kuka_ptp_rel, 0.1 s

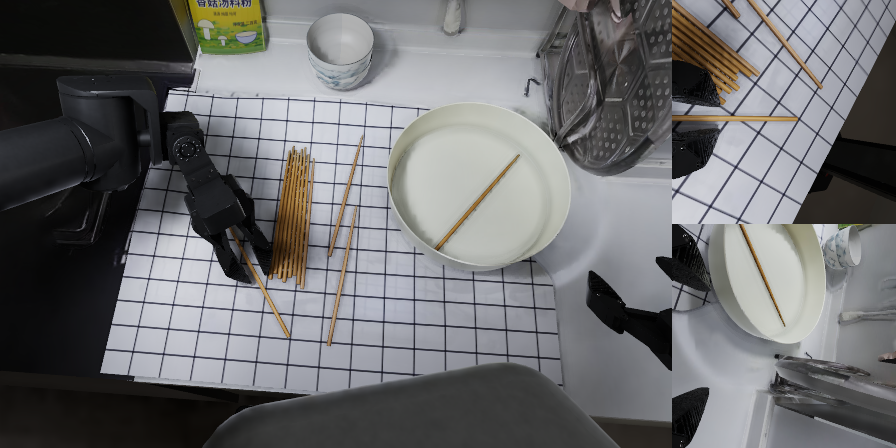R joints 18 -8 -29 -154 18 70 60, 379 -343 128, 79 21 -57, 27 -96 2, 92. L joints 85 137 53 -78 27 -35 -68, 356 171 22, -46 -32 -83, -56 83 0, 21. Camera 147 28 771, 37 3 -93, 8 -100 0

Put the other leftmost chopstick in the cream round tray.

L: PTP_REL {A1 0.15, A2 0.04, A3 -0.03, A4 0.02, A5 -0.12, A6 0.00, A7 0.15}
L: GRIP(21.6)
